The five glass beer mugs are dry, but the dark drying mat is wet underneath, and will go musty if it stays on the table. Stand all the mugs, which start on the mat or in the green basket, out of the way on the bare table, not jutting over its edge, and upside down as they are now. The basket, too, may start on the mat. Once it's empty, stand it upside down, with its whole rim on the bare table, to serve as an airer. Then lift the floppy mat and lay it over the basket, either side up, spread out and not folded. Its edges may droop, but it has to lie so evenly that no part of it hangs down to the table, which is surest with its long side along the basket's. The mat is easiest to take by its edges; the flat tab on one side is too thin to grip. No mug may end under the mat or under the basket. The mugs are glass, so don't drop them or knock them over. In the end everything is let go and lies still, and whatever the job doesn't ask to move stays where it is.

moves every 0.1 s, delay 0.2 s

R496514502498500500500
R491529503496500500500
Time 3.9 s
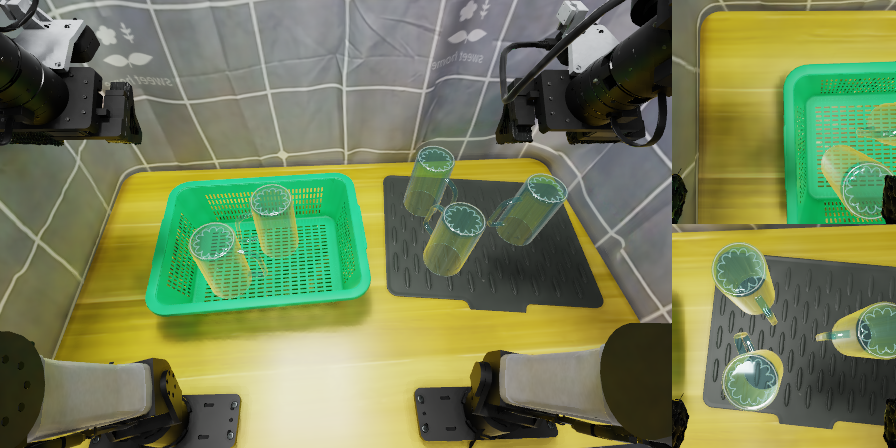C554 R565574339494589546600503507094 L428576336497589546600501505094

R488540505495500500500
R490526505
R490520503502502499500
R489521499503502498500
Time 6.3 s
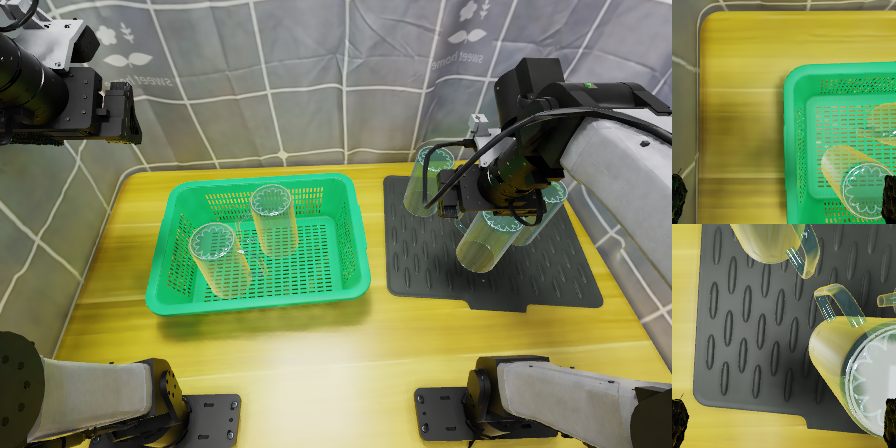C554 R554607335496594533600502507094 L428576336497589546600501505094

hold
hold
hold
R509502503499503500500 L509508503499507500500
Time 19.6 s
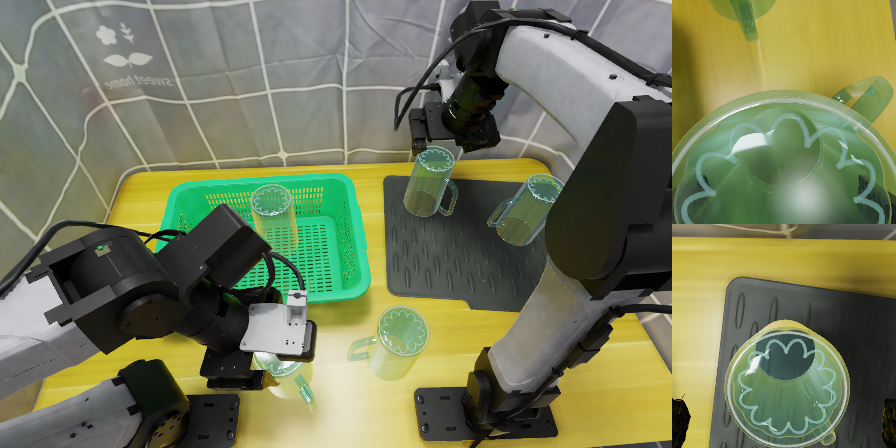C554 R548608370495594533599501511093 L485623282545589494490498400071

L503506501
L503506501
L503503501
L503500501
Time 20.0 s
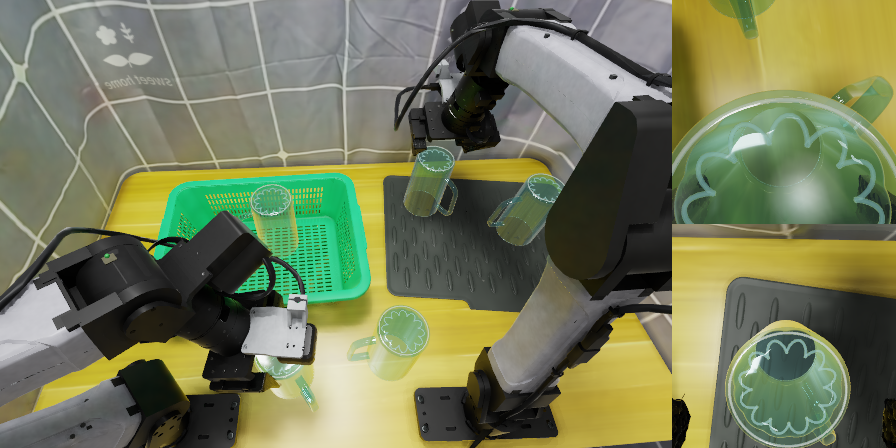C554 R548608370495594533599502511093 L485626282546589495490499400071

L503500501
L503500501
L503500501
L502500501
hold
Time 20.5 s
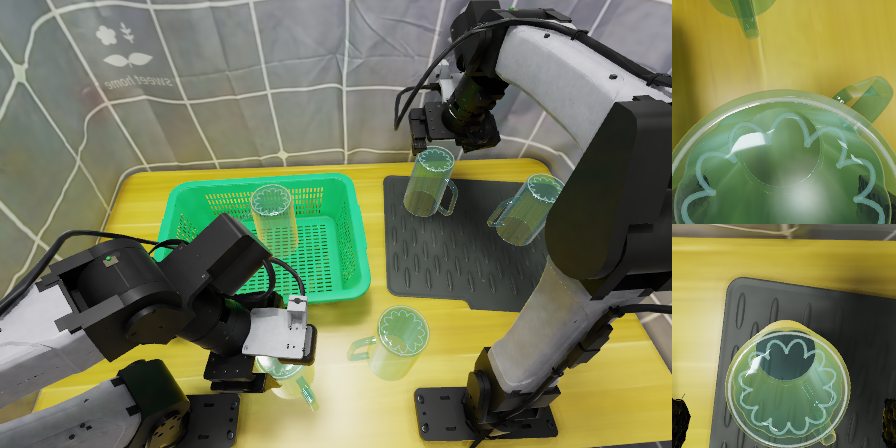C554 R548608370495594533599502511093 L485626282547588495491500400071

hold
hold
hold
hold
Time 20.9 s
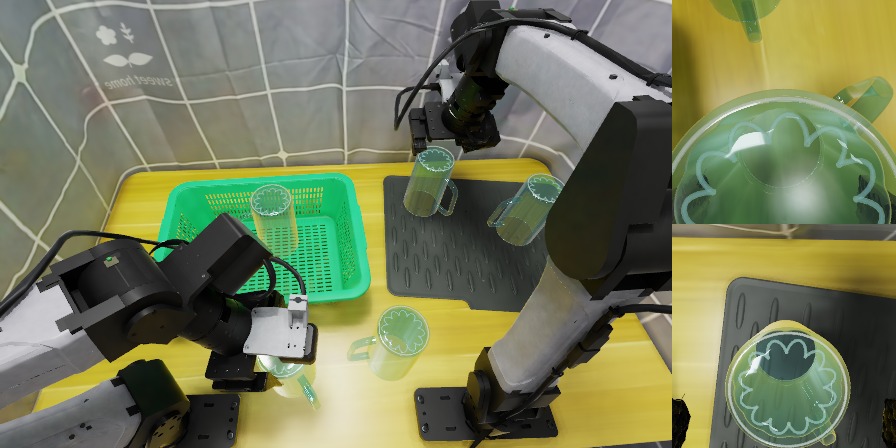C554 R548608370495594533599502511093 L486626283547588496491500400071

R500510506 L500499500500500500523
R500520513 L500499499500500500523
R500530512 L500499499499500500515
R500536508
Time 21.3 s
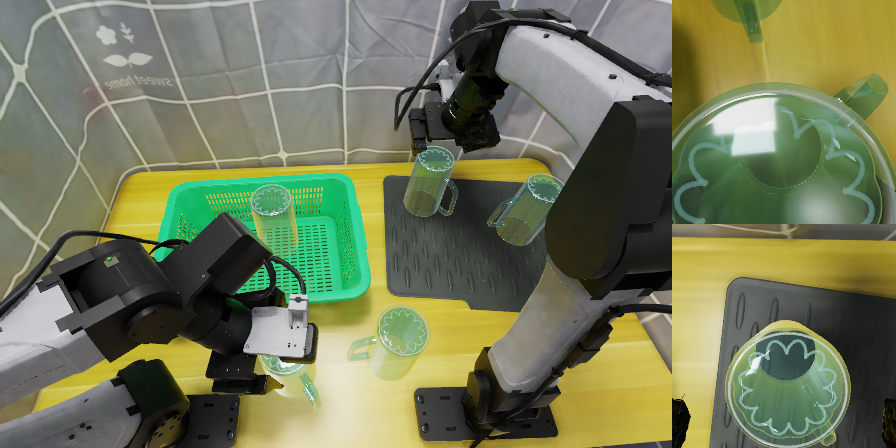C554 R548608370495594533599502511093 L486626283548588496491501400085

R500533500501500499494 L496485496
R500529497500500499494 L493470493
R500524496501500499493 L490457491
R500516498 L490467491
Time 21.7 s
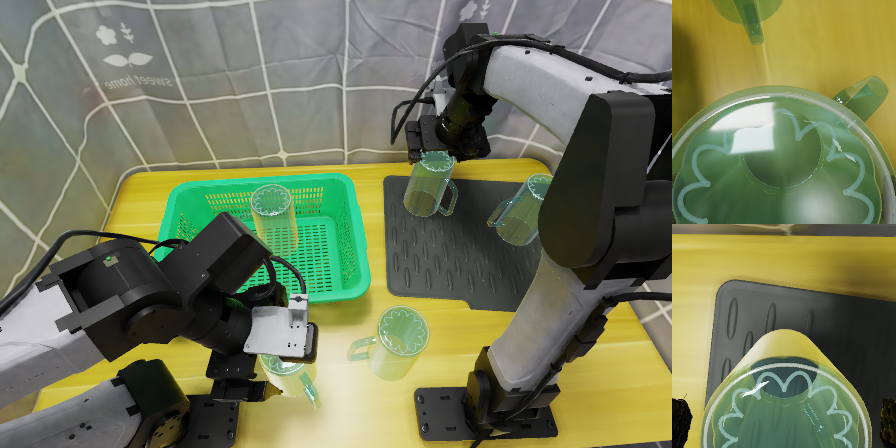C554 R549617372495595532599502511089 L486624283548588496491501400093

R500512495 L492474501496495504500
R500506494 L494479512495489506500
R500505493 L497481514495489505500
R500502493 L497486521496485505500
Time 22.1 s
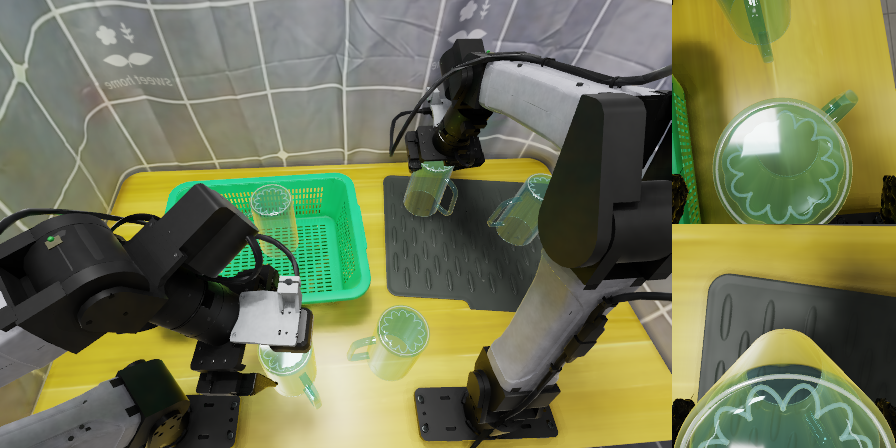C554 R549621372495595532599501511084 L486613284550587499493503400093

R500500494 L494492525497480506500
R500500495 L493492530497476506500
R500500494 L492492532498474506500
R500500494501500500494 L491492534499473505500
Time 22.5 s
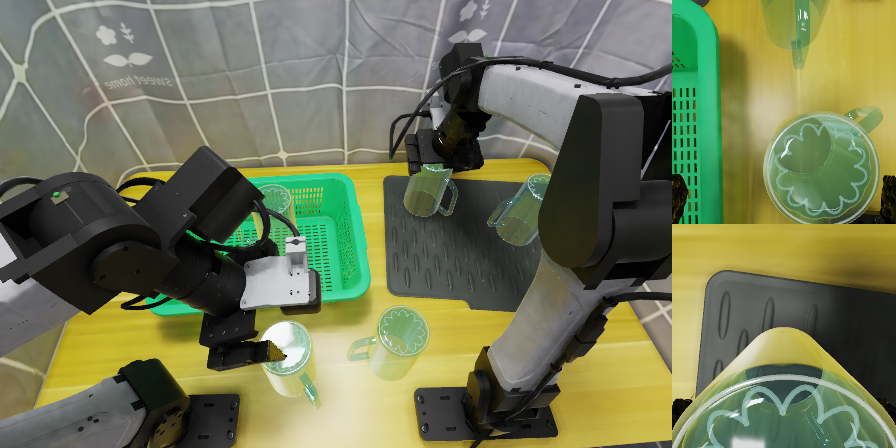C554 R549622372495595532599501511084 L487609289548588502504500400093

R500498495501500500494 L491492535500472504500
R500495499502500500489 L491492536501472503500
R499496500502500500489 L491490537502472503500
R500499500501500500489 L490489538503472502500
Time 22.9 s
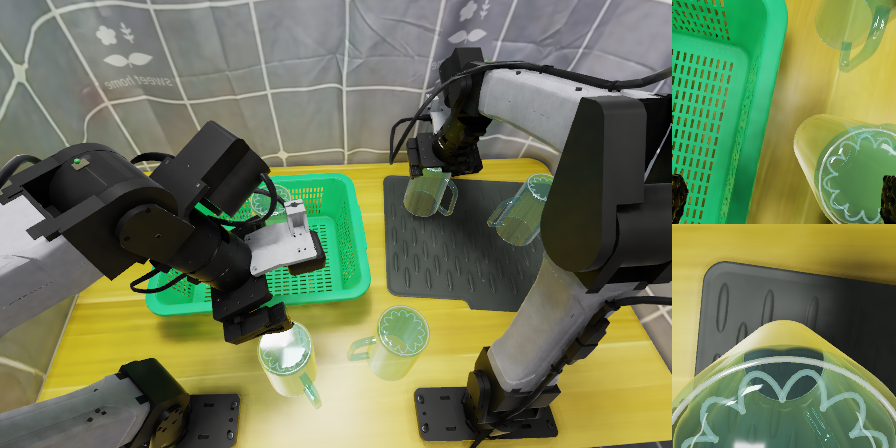C554 R549623370495595531599501511079 L485608298541591509528496404093

R500501500500500499489 L489489539503472502500
R503489492500502499494 L487490538503471502500
R506477483500503500494 L487489538504472502500
R506477483500503500494 L490491529504479501500
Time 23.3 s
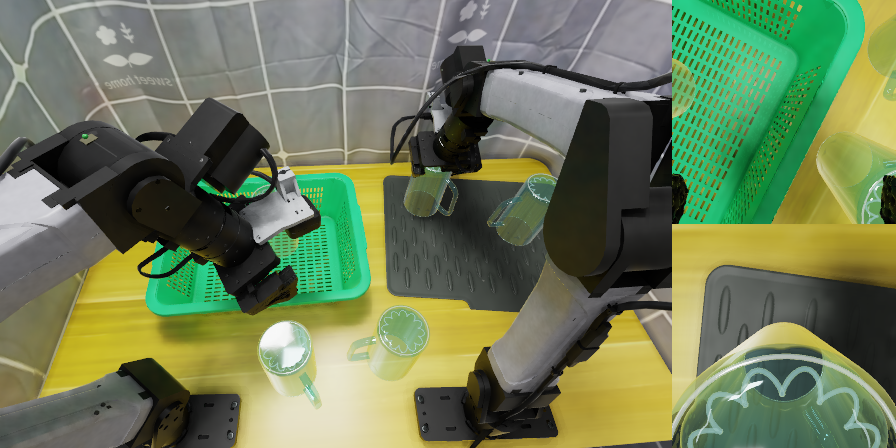C554 R549622370495594533599501511073 L483607308535592519555497416093

R507482477499506500504 L489490530504479501500
R509493474497510500500 L487490532504477501500
R512502465495512500500 L485489536505473501500
R514503461495514499500 L485489536505472501500
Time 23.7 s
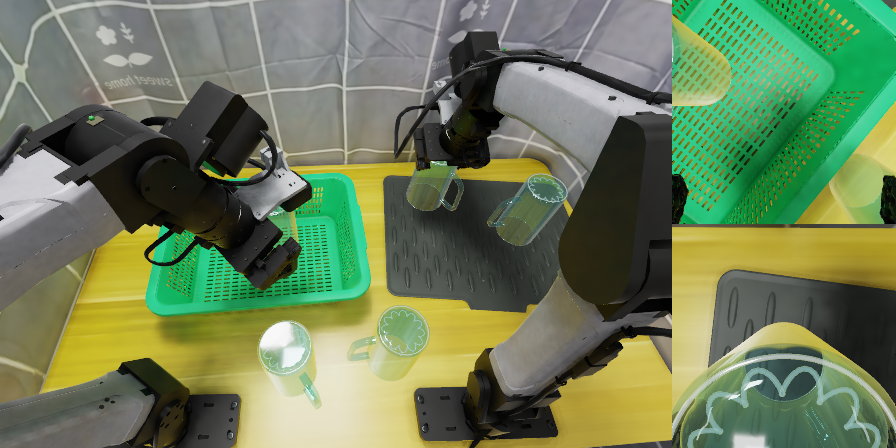C554 R549615368495593537599502510073 L481606314530592525569497427093

R518501457496516499500 L488490526505479501500
R521500456497518499500 L492491518505486501500
R524501455498519499500 L494492511504492501500
R520502465497516498500 L496492509504494501500
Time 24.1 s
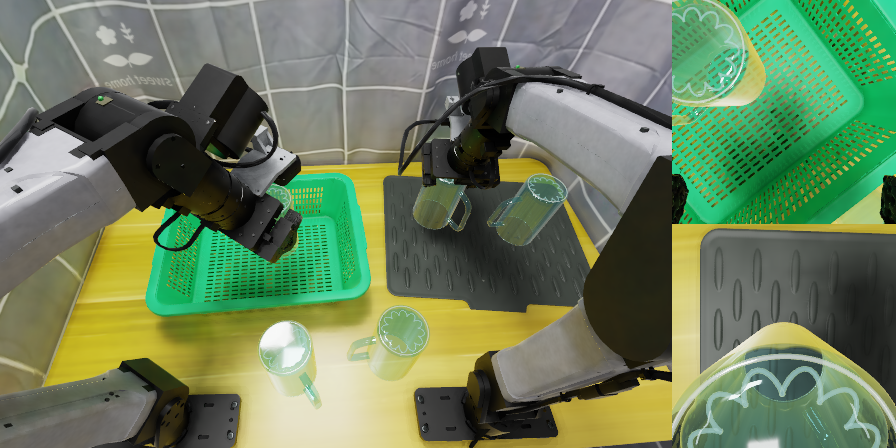C554 R552615355498594535600503499073 L478605322524592532584498445093

R524503468497516498500 L496492508504496501500
R528504468497517499500 L496493508504497501500
R534505461496520499500 L497492508504497501500
R526502469496515498500 L497492508504497501500
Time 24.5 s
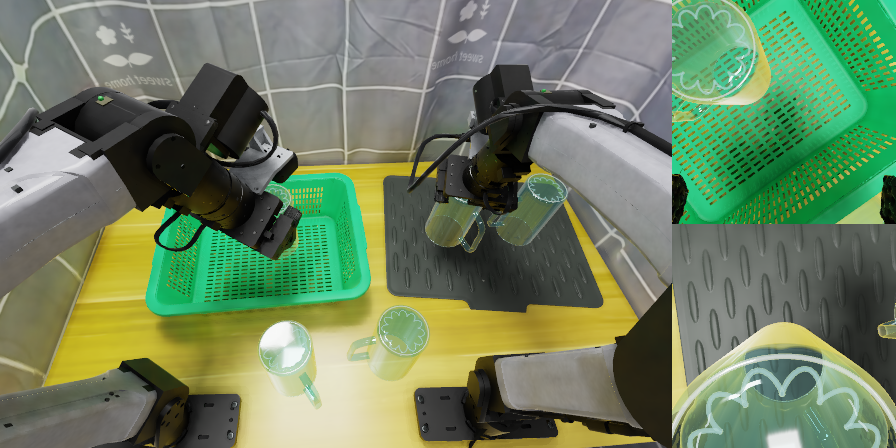C554 R557615345503593536599503485073 L477605322523592533586497449093

R527502472496515498500 L497492508504497501500
R530504471496516499500 L497493507504498501500
R538506465495519499500 L498495506503499501500
R540504464495519499500 L499498503
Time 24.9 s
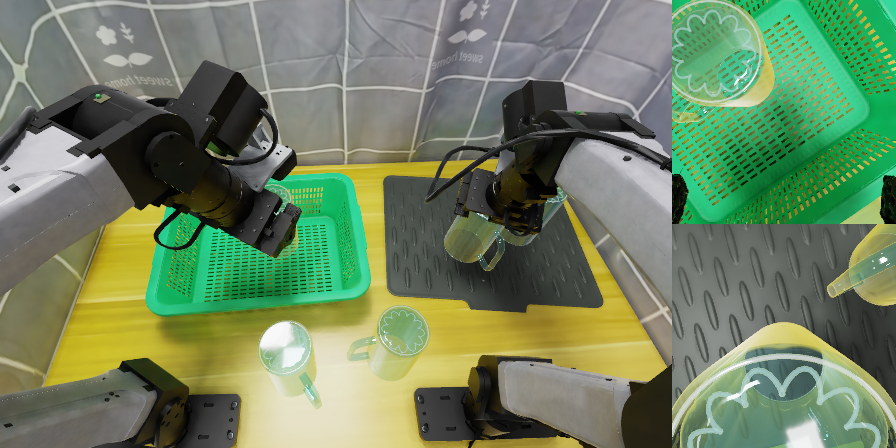C554 R565615337508593536595503470073 L477604323522591535587498450093

R539503466496518499500 L499499502
R539504467495517499500
R525504475495511500500
R524504477495509500500
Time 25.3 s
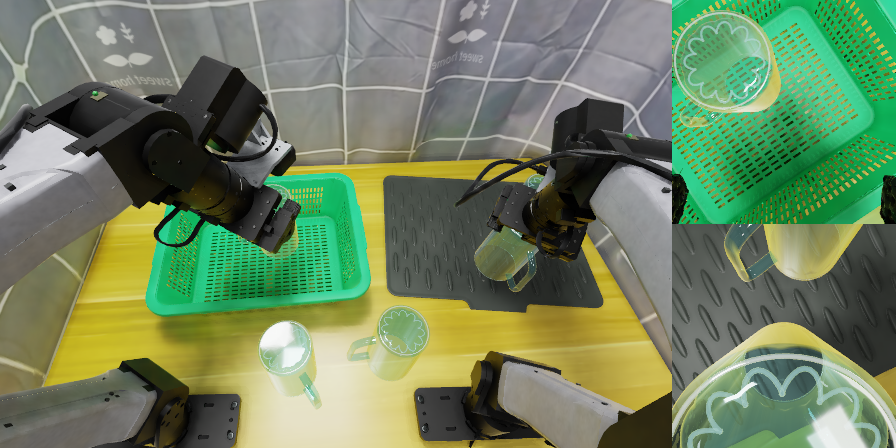C554 R577615329514593534588504453073 L477603324521591537587500451093

R527504476495510501500
R534505471495513501500
R523504477496509502500
R521504478497507502500
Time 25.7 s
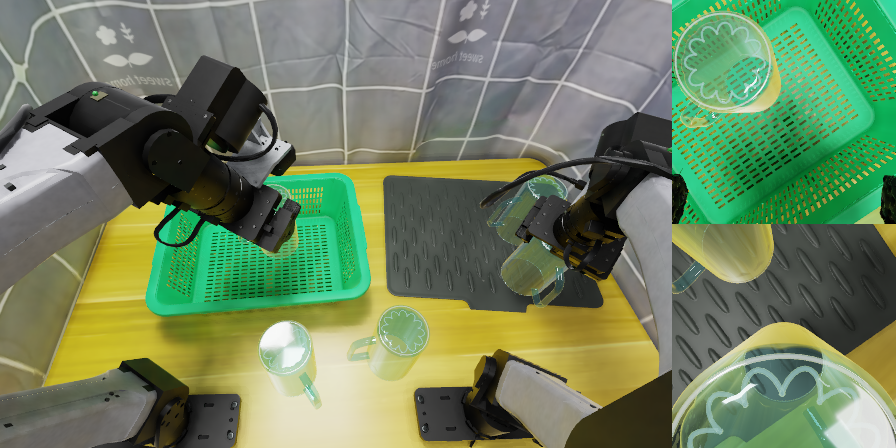C554 R589615321522593530578502437073 L477603324521591537587500451093

R523504478497508502500
R530504474497511503500
R522504481498508503500
R523504484498507503500
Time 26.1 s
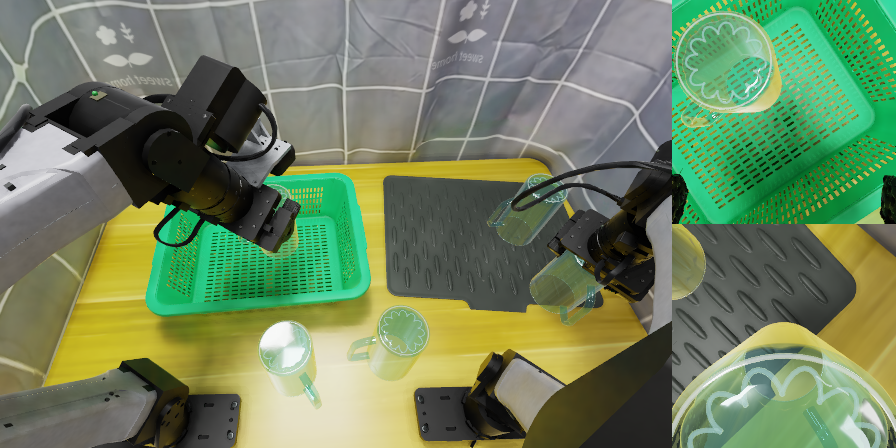C554 R599615313527593525568500427073 L477603324521591537587500451093

R526503484499508503500
R535503481499511503500
R530499488501508501500
R532497491502507500500
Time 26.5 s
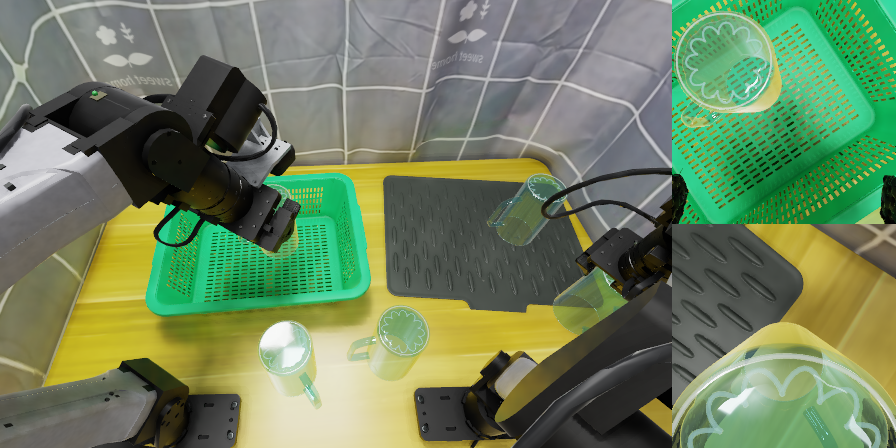C554 R607617305528594519557500418073 L477603324521591537587500451093

R534494492503507499500
R537495490503509498500
R534495492503507498500
R524494498503503498500
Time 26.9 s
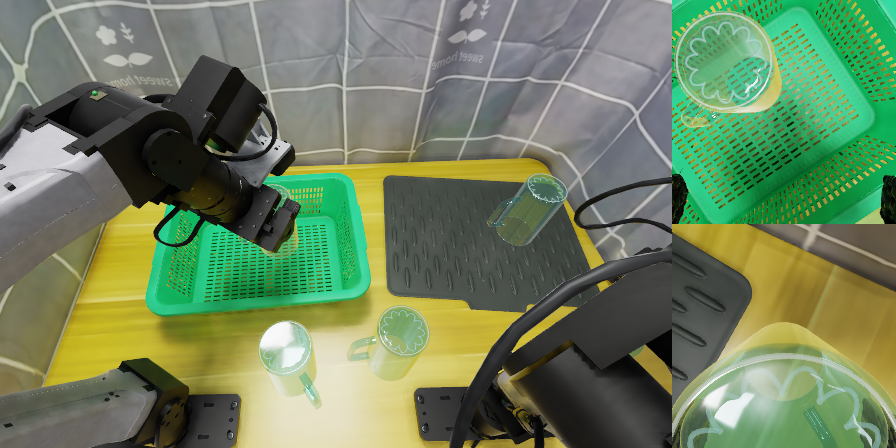C554 R614619298527595515548500412073 L477603324521591537587500451093

R518498502503501498500
R513503504503500498500
R511507504
R508511502502500501500
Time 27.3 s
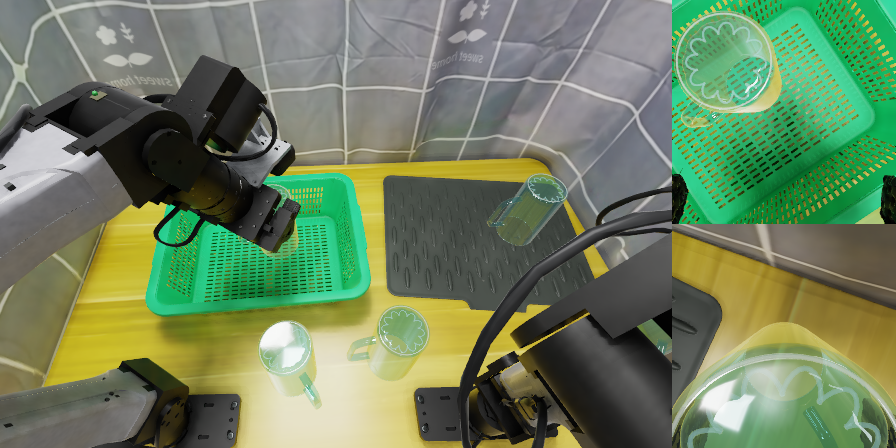C554 R620619294530595513541499409073 L477603324521591537587500451093

R505511501
R504511502
R503512503
R502514503
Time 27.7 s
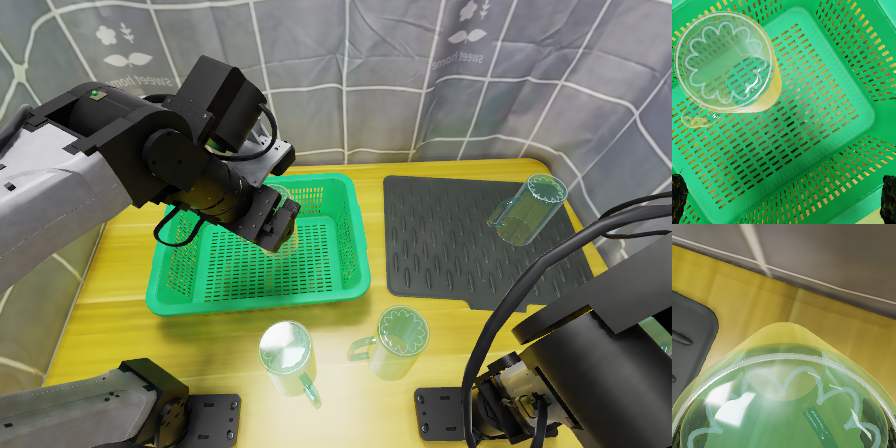C554 R622621294532594514540500408073 L477603324521591537587500451093

R502515503
R503512503
R503509503
R503506503
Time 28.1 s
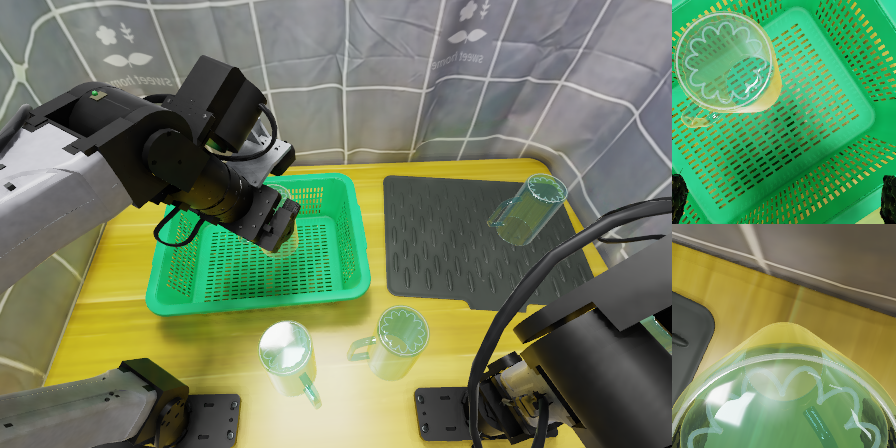C554 R622623294531594514540500408073 L477603324521591537587500451093

R502506503
R502506503
R502506503
R501505502
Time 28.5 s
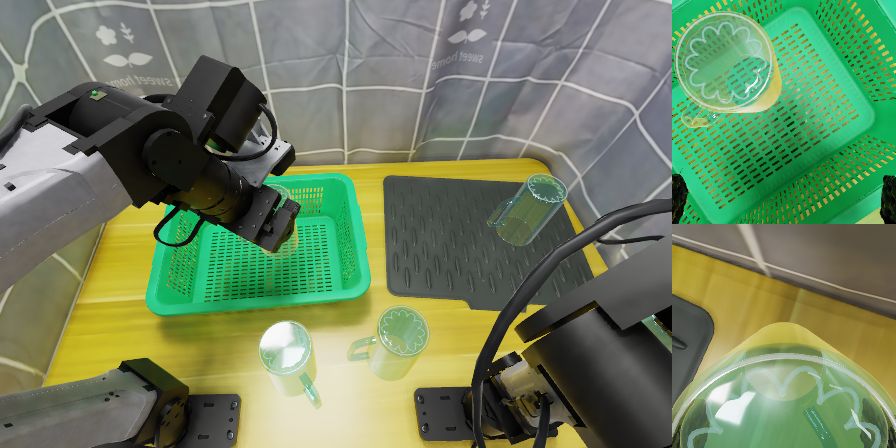C554 R623624294532594514540500409073 L477603324521591537587500451093

R500504502
R500504501
R500504502
R499504501
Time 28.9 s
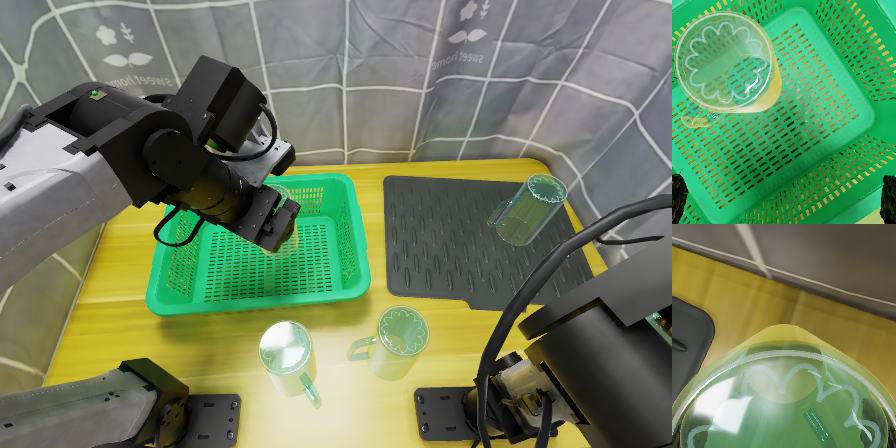C554 R623624294532594515541501409073 L477603324521591537587500451093

R499504501
R498504501
R497504500
R497504500
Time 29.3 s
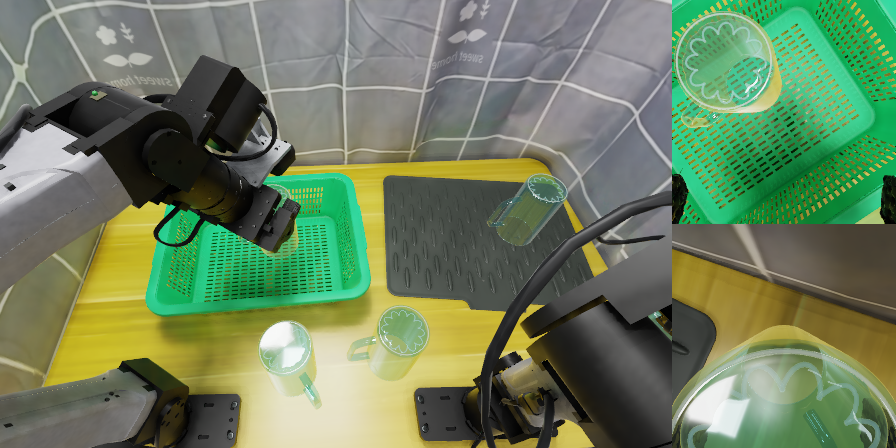C554 R624624295532594515541501409073 L477603324521591537587500451093

R497504499
R497503499499500502521
R497503500499500502521
R497502499499500501514
R497498499
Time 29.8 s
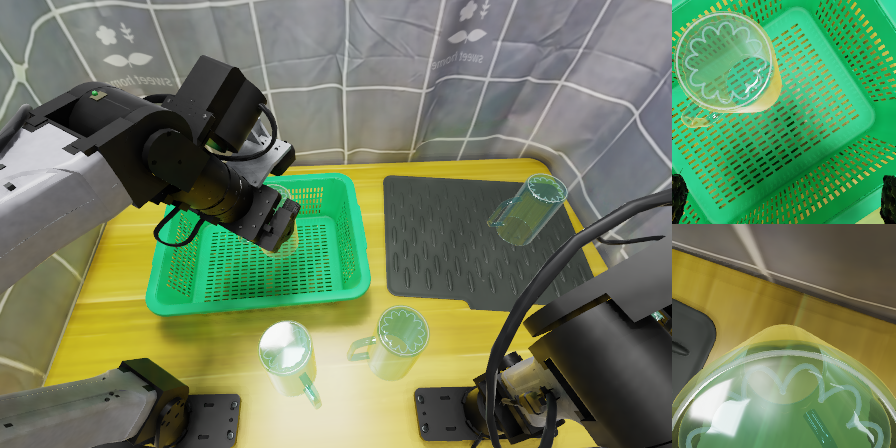C554 R624624295531594515541501409079 L477603324521591537587500451093

R491475496
R484452493
R489434499
R496426506500498498500
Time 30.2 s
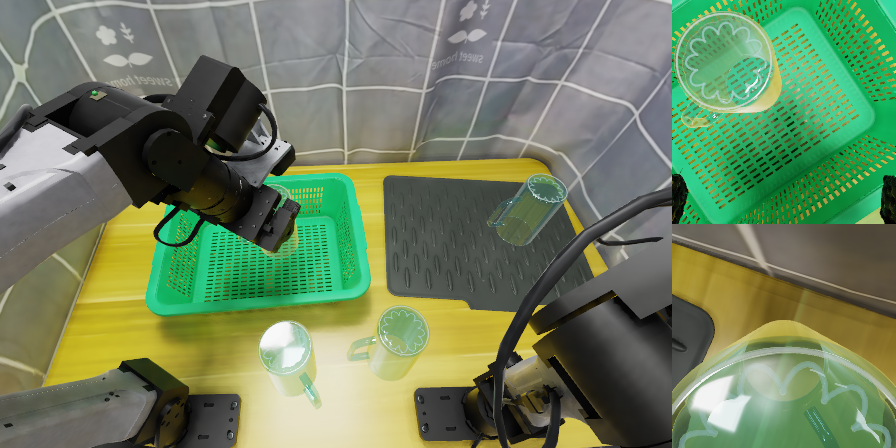C554 R622624295529595515541502409093 L477603324521591537587500451093

R499449516499496501500
R497473525497493505500
R492494533496491506500
R490499537496491504500
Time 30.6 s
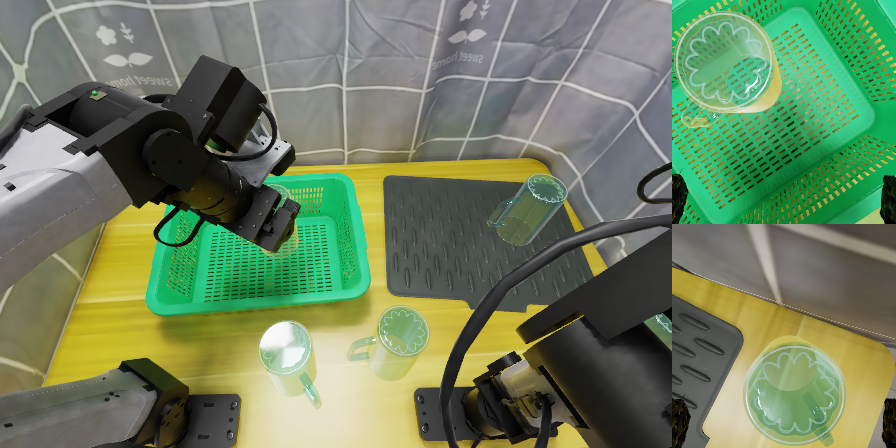C554 R624603299534592518544502410093 L477603324521591537587500451093

R490495540498491501500
R495492529499495499500
R495493528499496499500
R493495530499496498500
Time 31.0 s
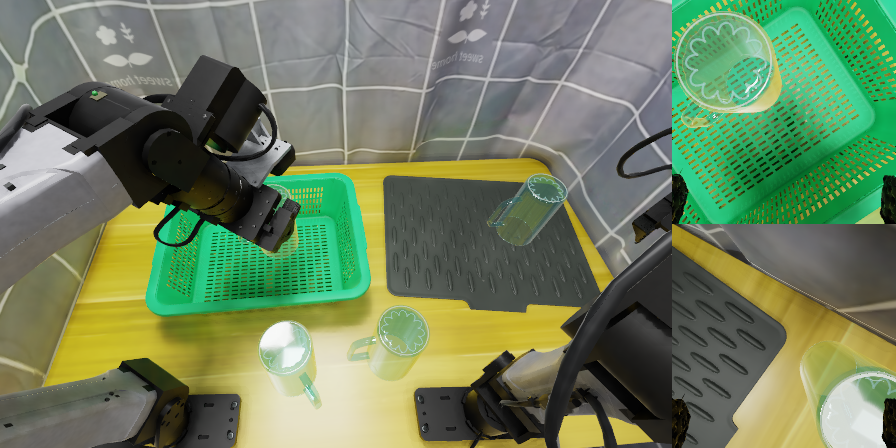C554 R621604312525594521557503418093 L477603324521591537587500451093

R490495538499493498500
R494494529499496497500
R494493529500497496500
R492493530500496495500
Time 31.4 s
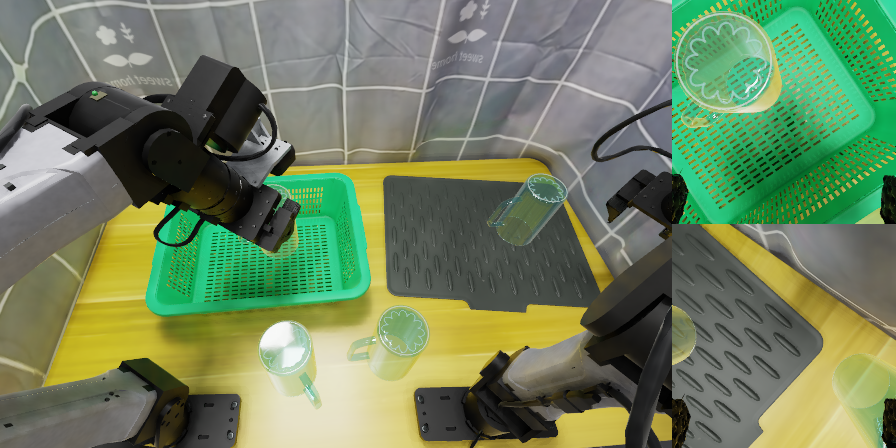C554 R617605321521595522564504423093 L477603324521591537587500451093

R488494538501494495500
R494494530501496495500
R493494530502497495500
R490493532502497495500
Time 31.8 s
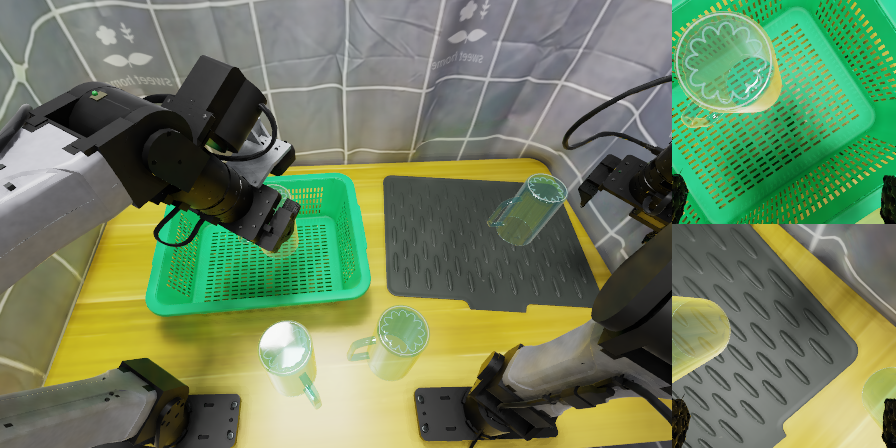C554 R611607331518596523571503430093 L477603324521591537587500451093

R485493537502495495500
R489493531502496495500
R492493525502498495500
R495493521502499495500
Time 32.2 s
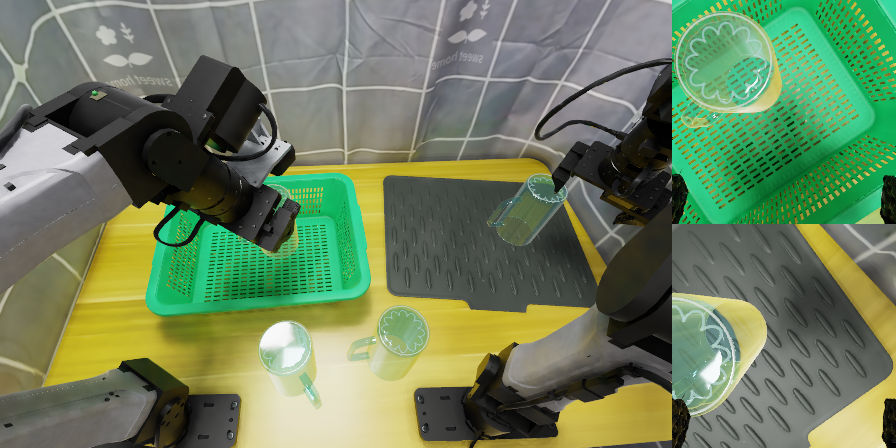C554 R604608341516596525578504437093 L477603324521591537587500451093

R494492521503499495500
R495493520503500495500
R498492517502500495500
R500492516502501495500
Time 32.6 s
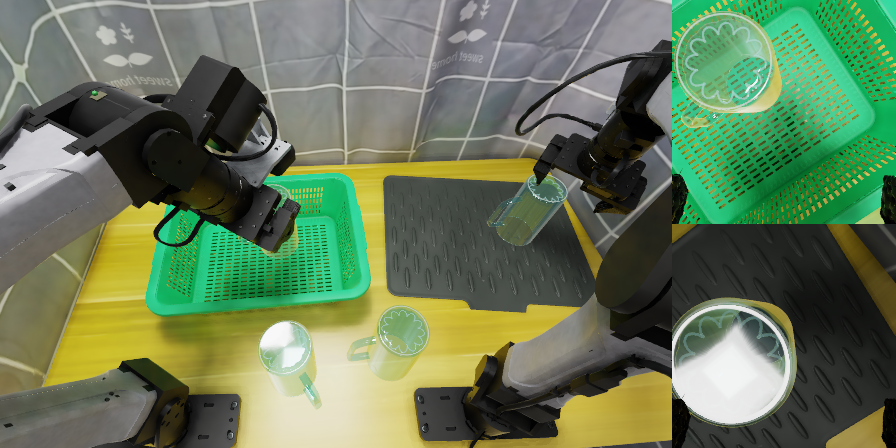C554 R599609346514596526581504441093 L477603324521591537587500451093

R501492515502501495500
R500492513502501495500
R500492513502501495500
R501491514503501495500
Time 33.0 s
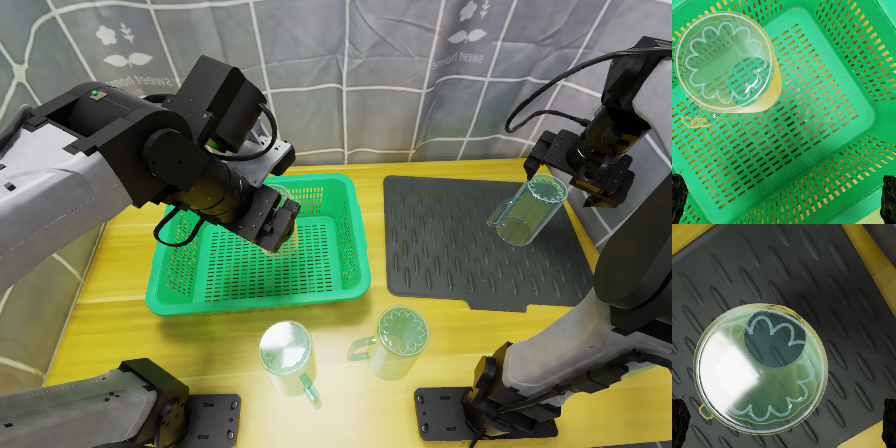C554 R597610349514596526582503443093 L477603324521591537587500451093

R503491512503501496500
R505491510503502496500
R506491509502502496500
R506491509502502496500
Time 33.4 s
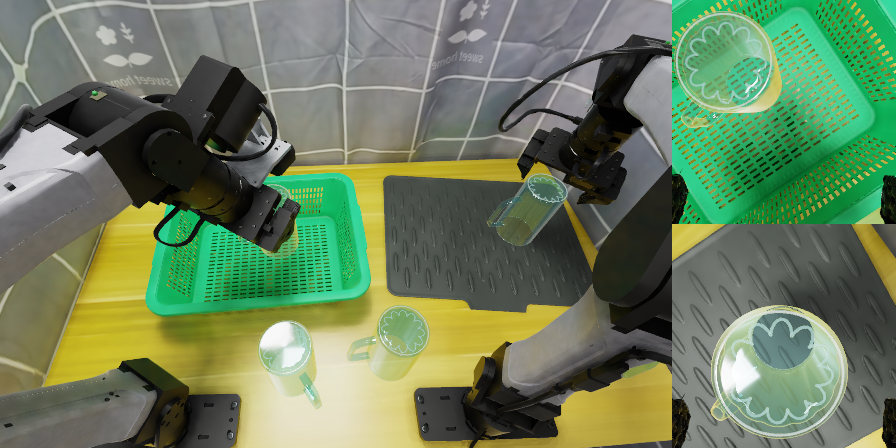C554 R595610351514595526583503445093 L477603324521591537587500451093

R505491508502502496500
R505492507502502496500
R504493506502502496500
R504496504501502497500
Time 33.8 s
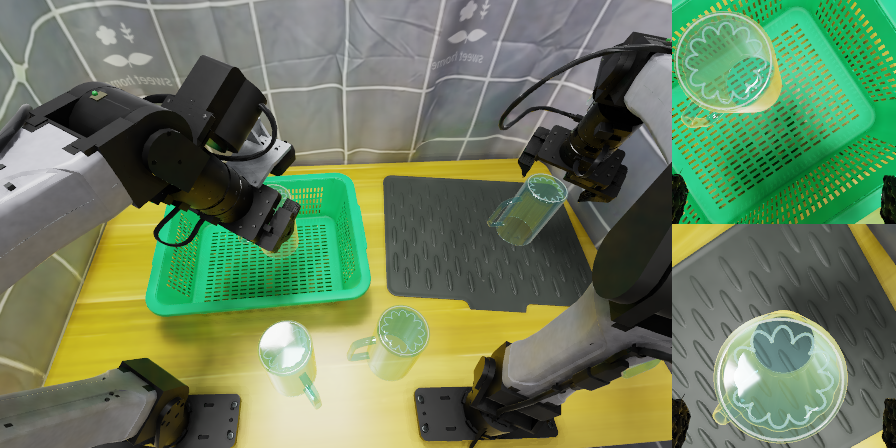C554 R596609352515595527583503444093 L477603324521591537587500451093

R503498502
R502499501
hold
hold
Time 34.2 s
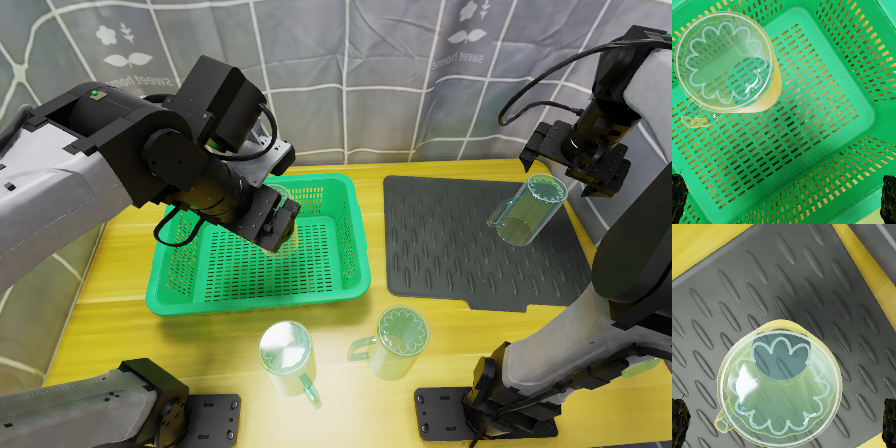C554 R597608353518594528582501443093 L477603324521591537587500451093

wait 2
R500512505 L503504514503501498500
R501524509 L507507529506503495500
R501536511 L510511541508504494500
R500538506 L513509536507506493500
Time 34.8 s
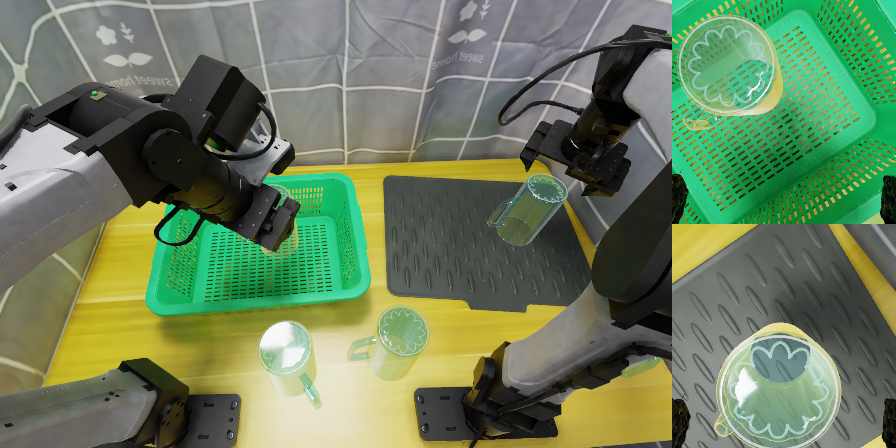C554 R597608354519594529582501443093 L476603326521590538587501451093

R498536498498500501494 L514505534509507492500
R497532494499500501494 L512503534511508492500
R496524490500500501493 L506504533512508492500
R496515489 L501505531513509493500
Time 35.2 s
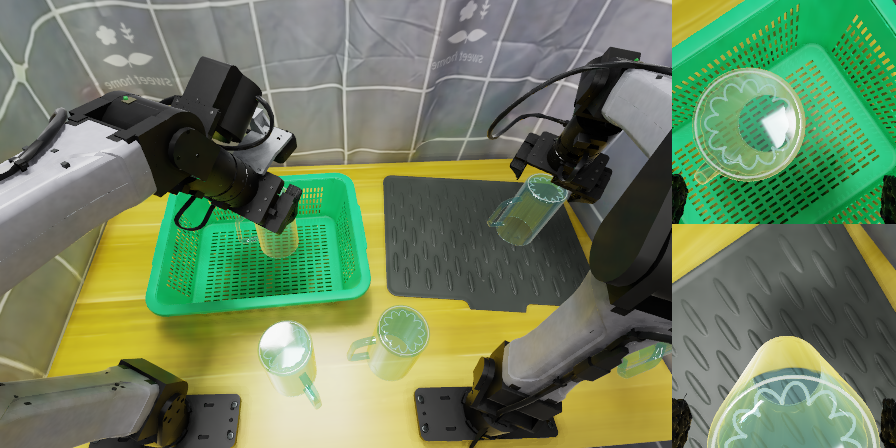C554 R598617357519594528582501443089 L477607337525587543587500450093

R496506492 L500501519510508494500
R497501493 L503496509508507495500
R497500493501500500494 L507493503505506496500
R496500492500500500494 L508494500504505496500
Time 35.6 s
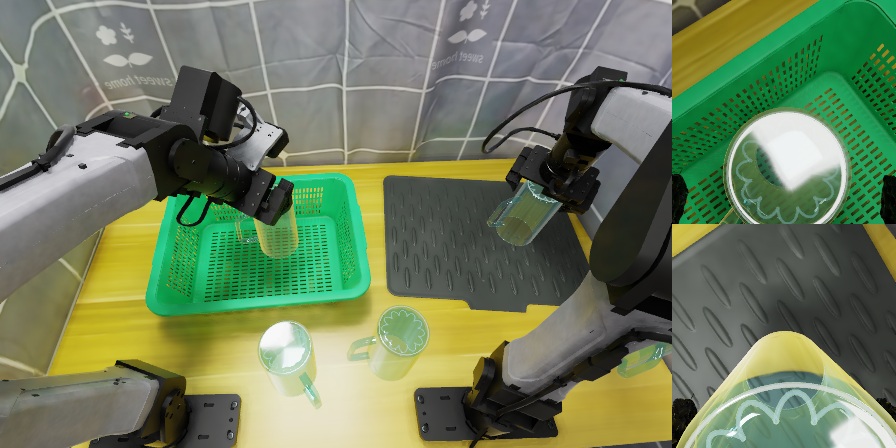C554 R597622356518594527582501443085 L475610344529582549585501448093

R496501491500500501489 L507493500503504497500
R496501490500500501489 L506493500503503497500
R497500492500500501489 L506492500503503497500
R498499495500499501489 L505492500503503497500
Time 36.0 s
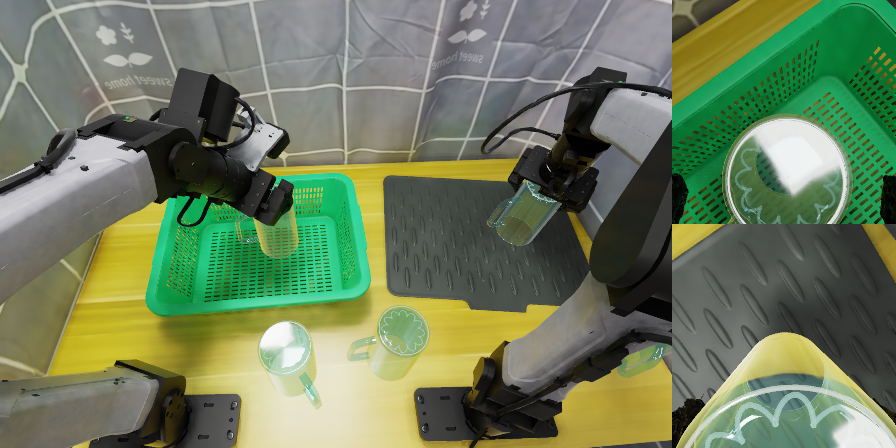C554 R597622355519594528582501443073 L475611344531581550584501445093

R498487489500500501494 L505493500502502497500
R497476480500502501494 L503496500501502498500
R497476480500502501494 L502498500
R498483470499504501504
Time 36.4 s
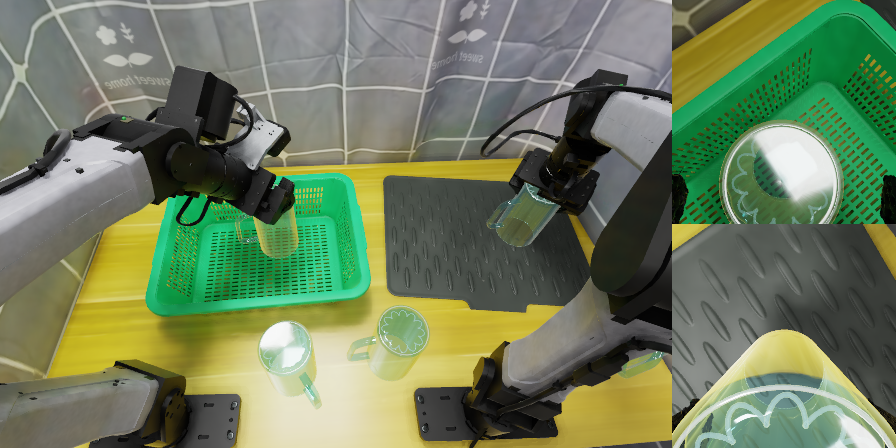C554 R597622354519594528582501443071 L476609344534579551583501444093

R502493461497507502500
R504499454496509502500
R504501451497510502500
R502501451498510501500
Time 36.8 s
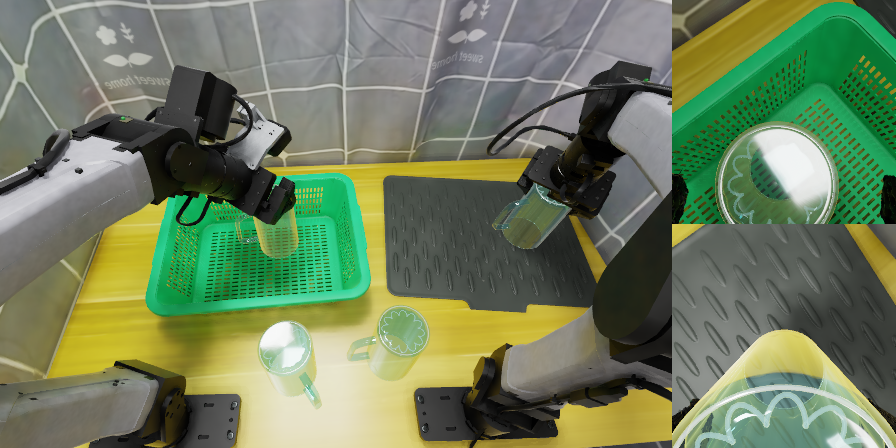C554 R595615345520593530580501440071 L477609344535579550582500443093

R502503450497511501500
R502502463497508501500
R502503463497508501500
R502504459497509501500
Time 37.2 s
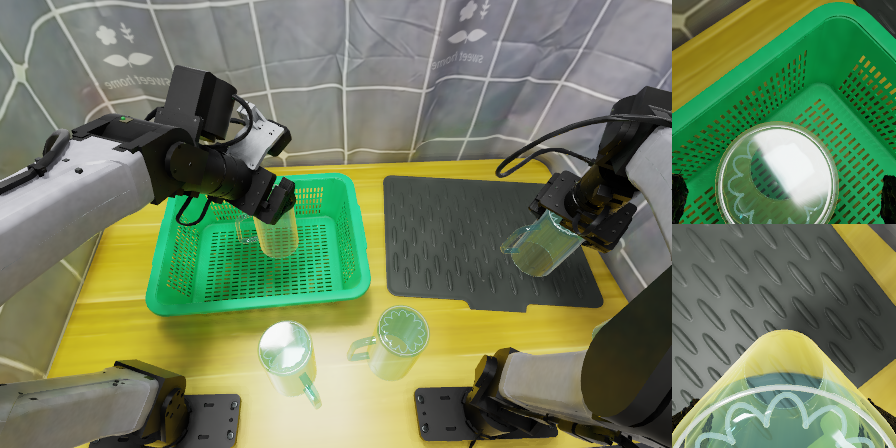C554 R595614331523593528574502433071 L477609344535579550582500443093

R502505451497510501500
R501502462497508501500
R500503463496507502500
R500504460496507502500
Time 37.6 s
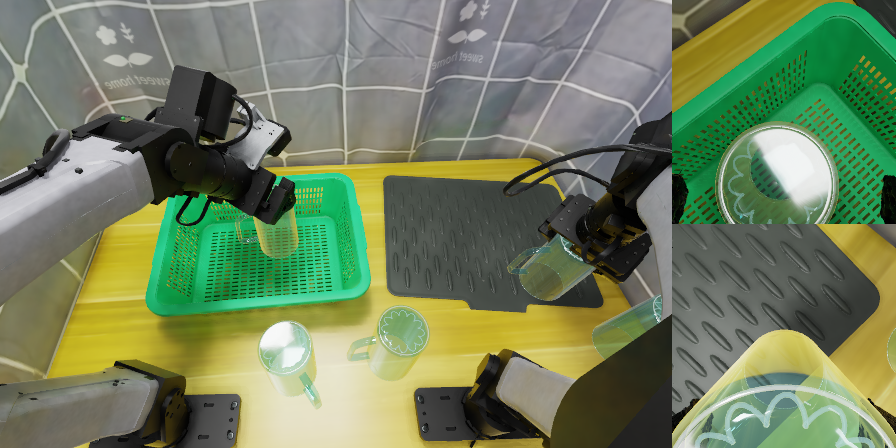C554 R596615321525593527569502427071 L477609344535579550582500443093

R499506451496508502500
R499506450496507502500
R500508456496505503500
R500510463496503504500
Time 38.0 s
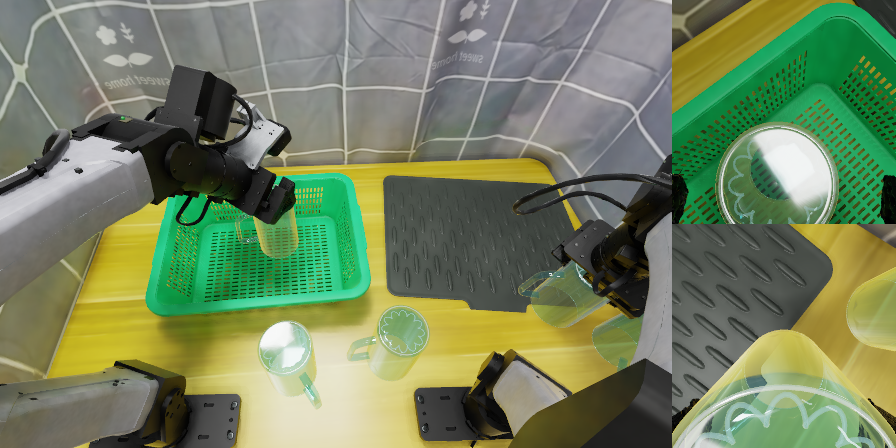C554 R597615307530593523559502419071 L477609344535579551582500443093

R498510472497501505500
R496512482498498504500
R495514490499496504500
R495515495499496504500
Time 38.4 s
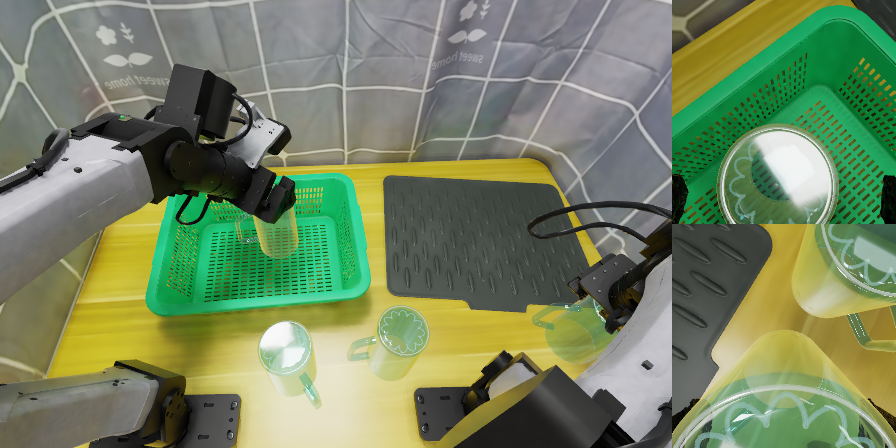C554 R599616295532593518550500414071 L477608345535579551582500443093

R497512498500497503500
R500507501501497501500
R501506502502498500500
R503506504502498500500
